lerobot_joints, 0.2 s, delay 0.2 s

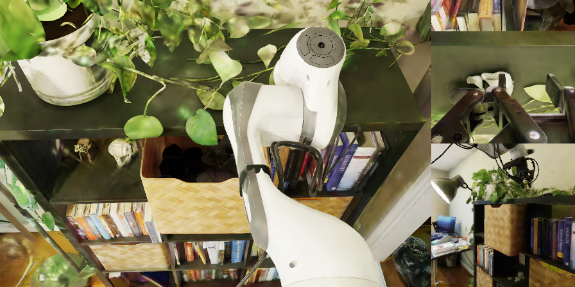R joints 7 -11 -13 -98 0 117 -4, 611 -74 443, 47 -1 -88, 5 100 1, 50. Camera 41 106 1076, 60 -4 -80, -7 -100 0
{"j1.pos": 6.8, "j2.pos": -10.7, "j3.pos": -12.9, "j4.pos": -98.2, "j5.pos": -0.2, "j6.pos": 117.1, "j7.pos": -4.0, "grip.pos": 56}

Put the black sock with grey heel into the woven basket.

{"j1.pos": 3.9, "j2.pos": -1.3, "j3.pos": -18.1, "j4.pos": -87.1, "j5.pos": 7.0, "j6.pos": 117.2, "j7.pos": -14.9, "grip.pos": 57}
